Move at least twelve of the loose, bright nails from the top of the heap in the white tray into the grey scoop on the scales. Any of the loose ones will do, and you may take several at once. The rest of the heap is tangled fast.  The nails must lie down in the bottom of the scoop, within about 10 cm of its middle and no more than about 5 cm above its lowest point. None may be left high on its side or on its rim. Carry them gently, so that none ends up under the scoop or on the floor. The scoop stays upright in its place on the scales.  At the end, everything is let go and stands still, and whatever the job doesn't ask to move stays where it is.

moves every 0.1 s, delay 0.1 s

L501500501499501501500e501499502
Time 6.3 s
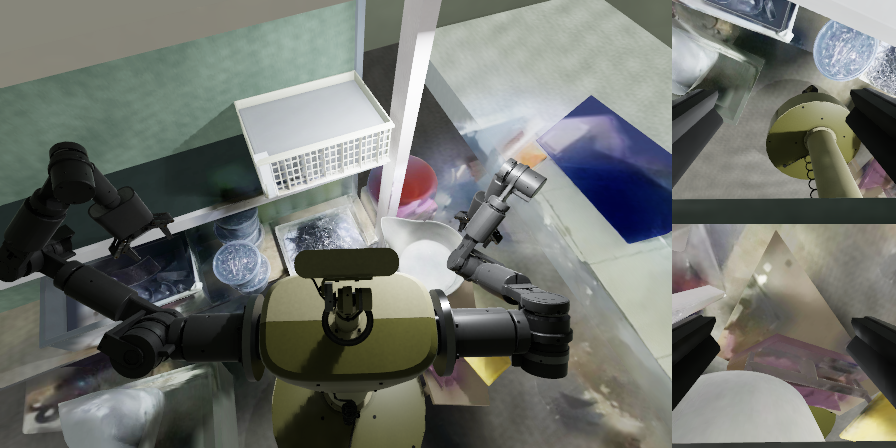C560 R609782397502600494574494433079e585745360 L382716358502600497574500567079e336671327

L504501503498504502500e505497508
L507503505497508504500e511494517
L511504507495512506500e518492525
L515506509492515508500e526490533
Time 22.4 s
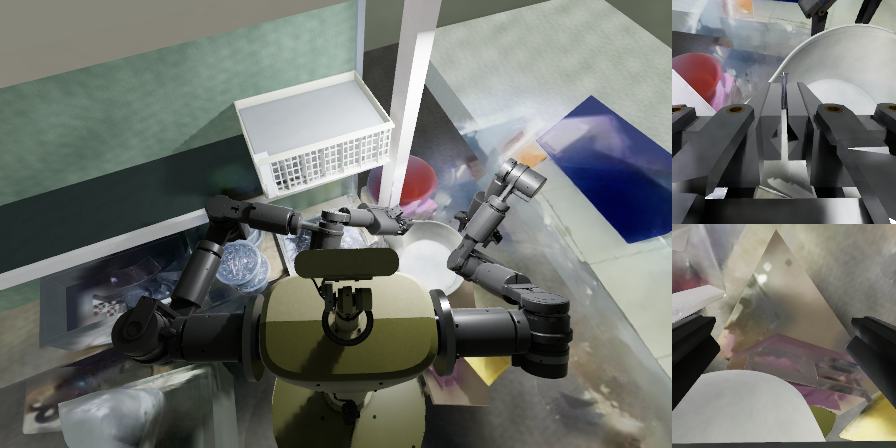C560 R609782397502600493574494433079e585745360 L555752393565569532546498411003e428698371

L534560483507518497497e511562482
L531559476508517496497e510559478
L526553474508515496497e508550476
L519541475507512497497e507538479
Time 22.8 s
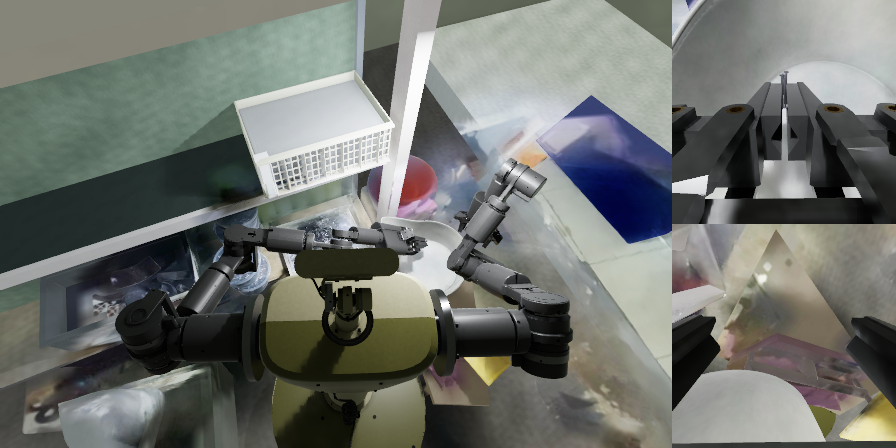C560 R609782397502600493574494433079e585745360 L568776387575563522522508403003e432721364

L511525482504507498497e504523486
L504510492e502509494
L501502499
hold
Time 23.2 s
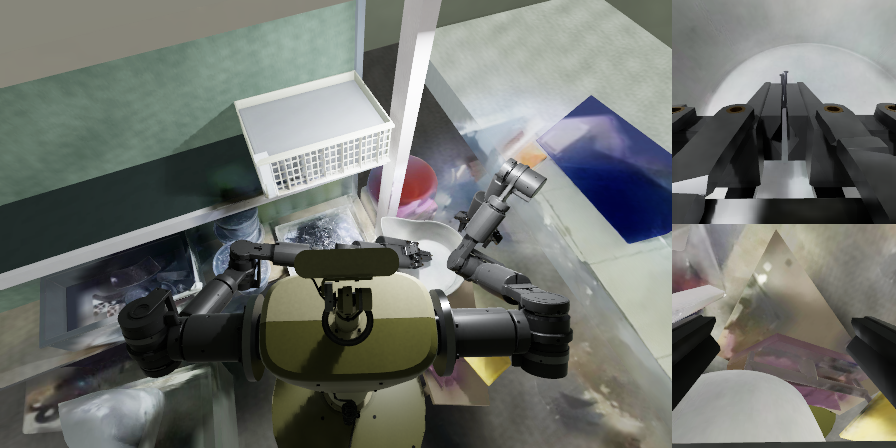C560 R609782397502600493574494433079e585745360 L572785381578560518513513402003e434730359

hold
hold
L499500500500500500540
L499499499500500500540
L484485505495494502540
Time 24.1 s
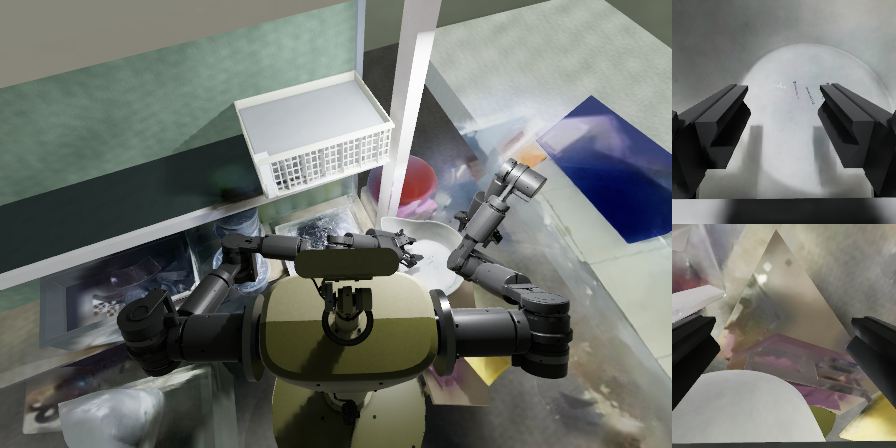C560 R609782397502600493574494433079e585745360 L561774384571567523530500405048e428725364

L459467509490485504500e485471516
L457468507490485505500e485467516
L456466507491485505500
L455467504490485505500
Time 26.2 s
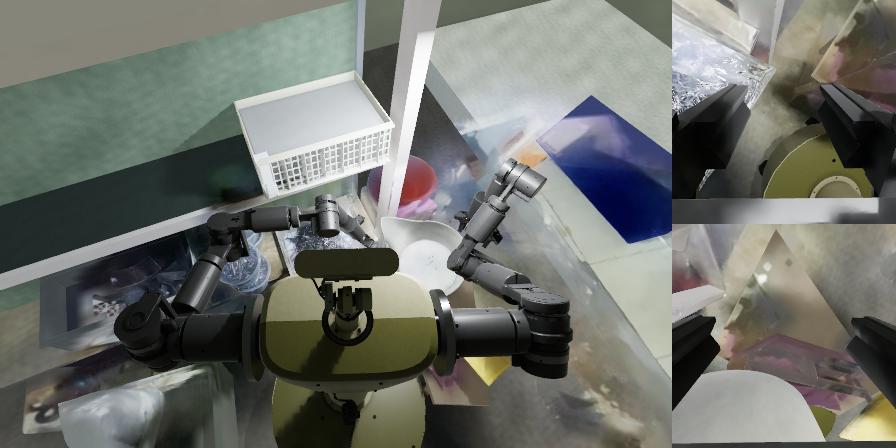C560 R609782397502600493574494433079e585745360 L518793401530595513576485437048e424713370

L464566523494492509500e513515492
L462560524496492507500e512514491
L460552526498492506500e510514492
L460544526500492506500e511513491
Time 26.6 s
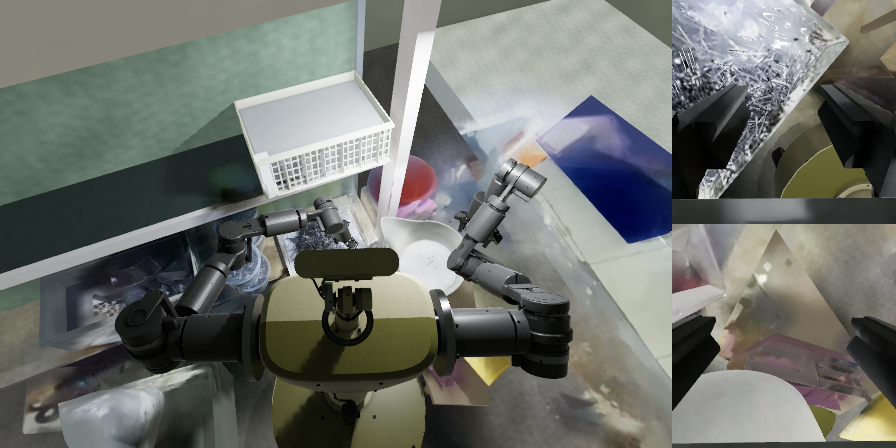C560 R609782397502600493574494433079e585745360 L502820411517598509585490447048e429719366

L463535525501493505500e511511492
L467527523502494504500e510509492
L472520520502495504500e509508493
L480513515502497503500e508506494
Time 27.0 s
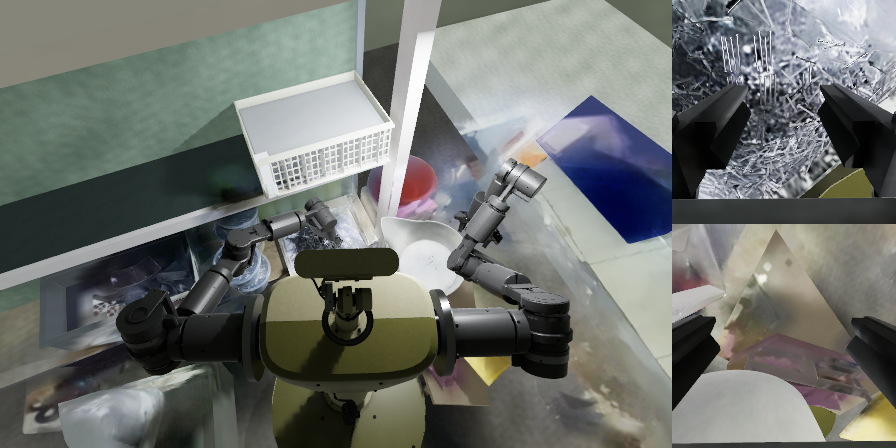C560 R609782397502600493574494433079e585745360 L487834421509599512590497456048e432723364

L490507507e503503497
L496503503e500501500
hold
hold
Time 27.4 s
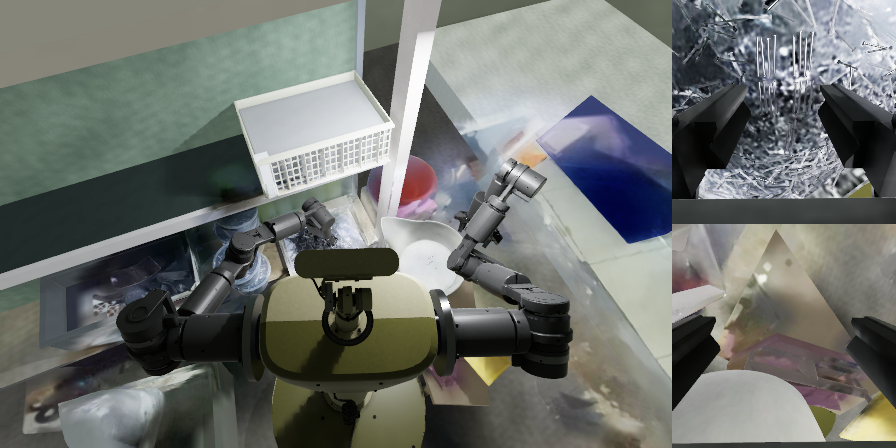C560 R609782397502600493574494433079e585745360 L483837424507599513590500457048e434724362

hold
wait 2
L500501500500499500500
L501502500
L501502500
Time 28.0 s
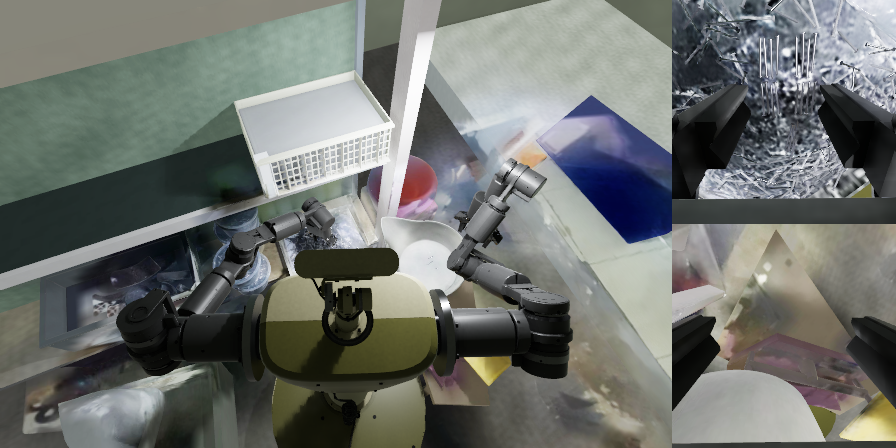C560 R609782397502600493574494433079e585745360 L483837424506599513591500458048e435724362

L500502500
L500502500
L501503500
L500502500
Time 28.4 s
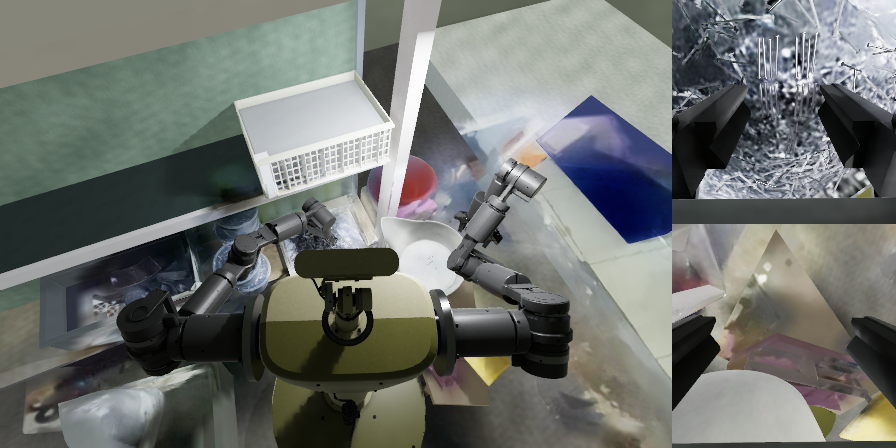C560 R609782397502600493574494433079e585745360 L483838425506599513591500458048e437725361

L501502500
L500502500
L500503499e503499500
L500500500
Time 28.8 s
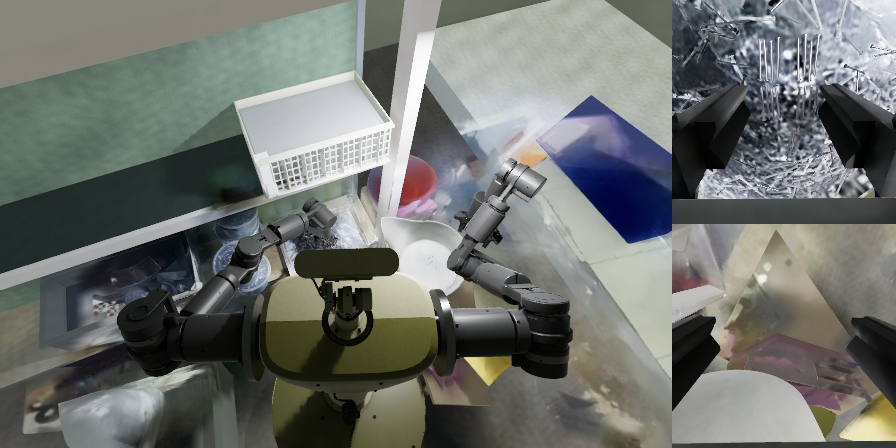C560 R609782397502600493574494433079e585745360 L482838425506599513591500458049e439726360

L500500500
L500500499
L499499500
L500498500
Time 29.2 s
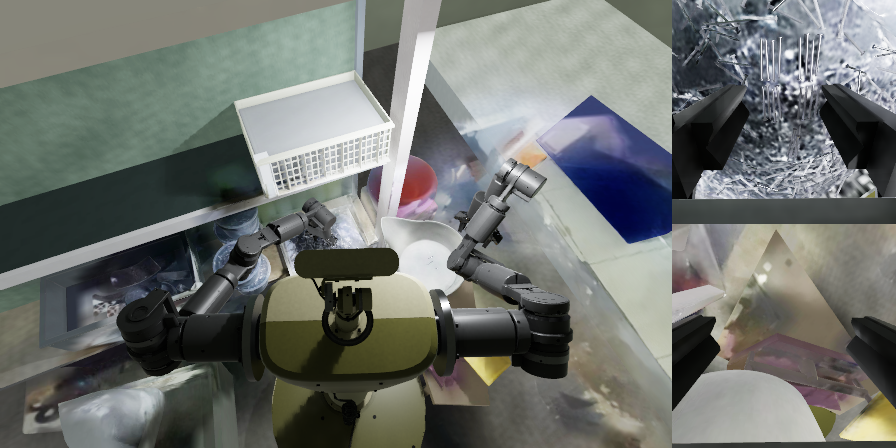C560 R609782397502600493574494433079e585745360 L482838425506599513591500458050e438725360

hold
hold
hold
L499499500500500500494
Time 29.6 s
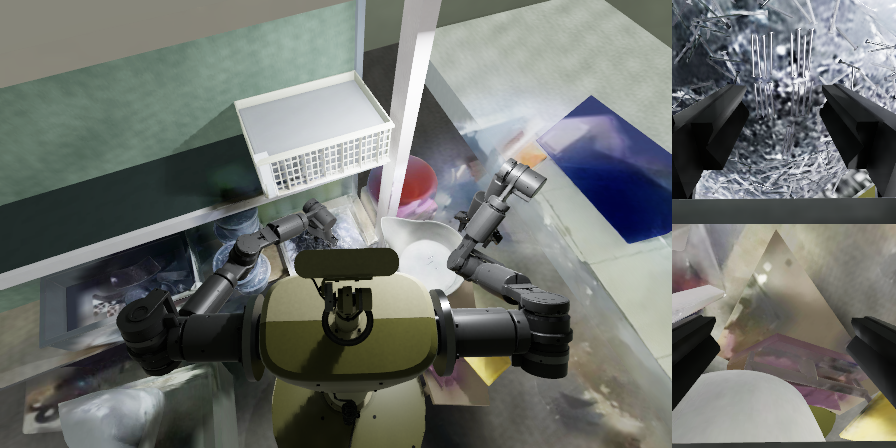C560 R609782397502600493574494433079e585745360 L483838424507599513590499457050e437725361

L499498499500500500494
L499498500500500500489
L500498500500501500489
L500498500500500500489
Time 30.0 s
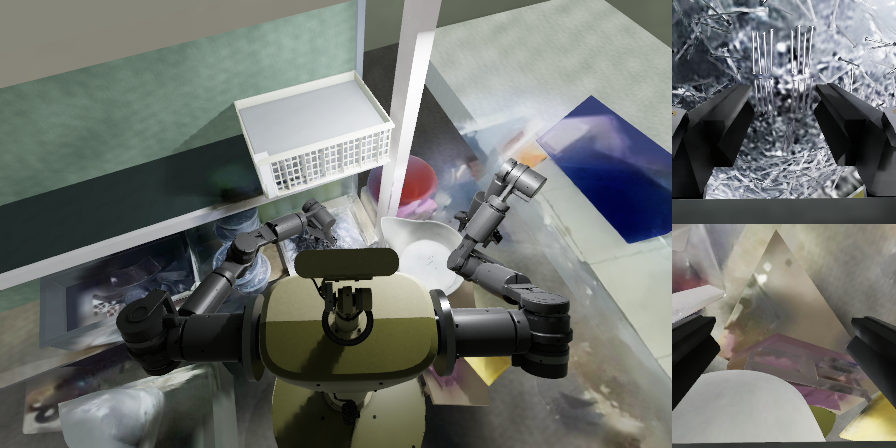C560 R609782397502600493574494433079e585745360 L483838424507599513591499458040e436724362

L498497499500500500489
L499497500500500500489
L499499501500500500492
hold
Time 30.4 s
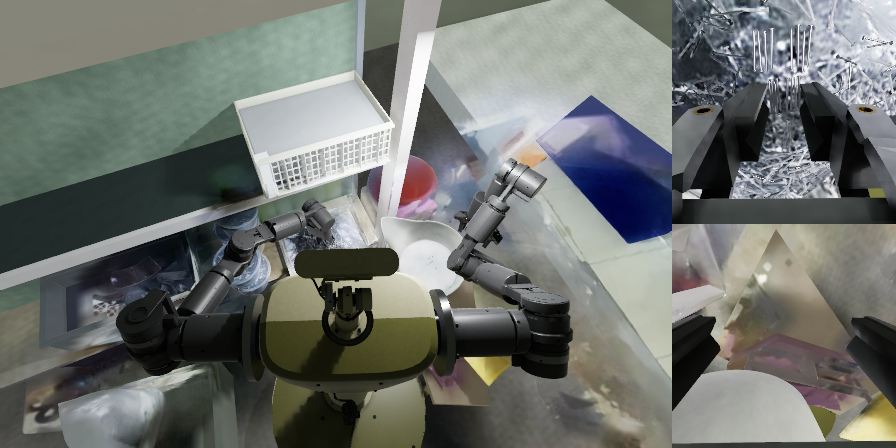C560 R609782397502600493574494433079e585745360 L483837423506599513591499458022e434723363

hold
hold
hold
L500499499500500500523
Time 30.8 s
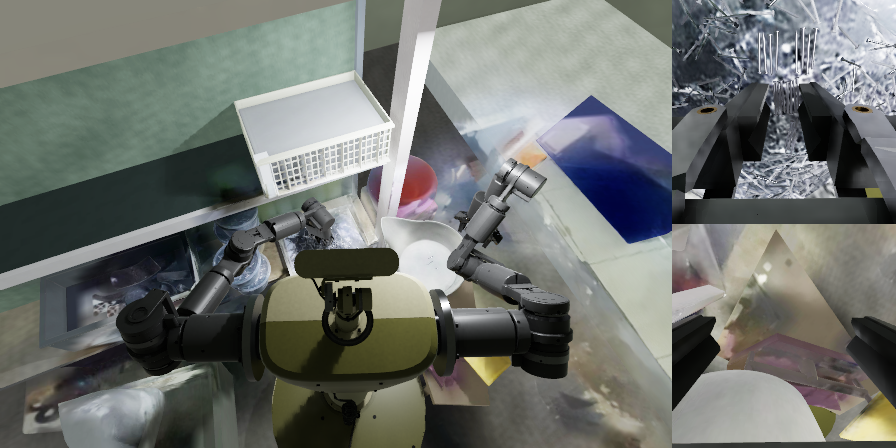C560 R609782397502600493574494433079e585745360 L482837424506599513591500458021e434723363

L500499499500500500523
L500499501500500500517
hold
hold
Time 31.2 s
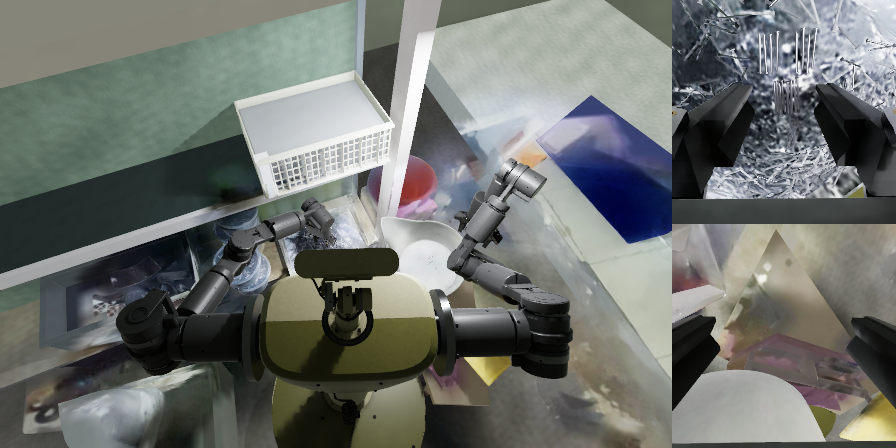C560 R609782397502600493574494433079e585745360 L482837424506599513591500458043e434723363

hold
hold
hold
L500501500
L500502500
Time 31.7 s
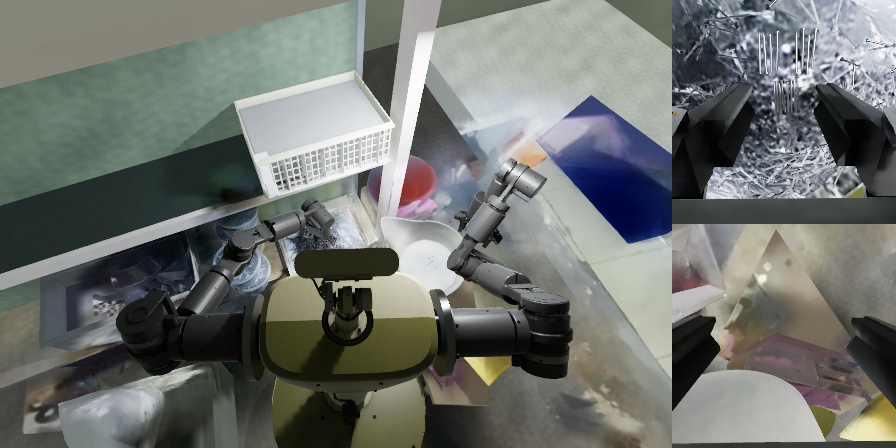C560 R609782397502600493574494433079e585745360 L482837424506599513591500458043e434723363

L500503500
L500502500
L501503500
L500503500
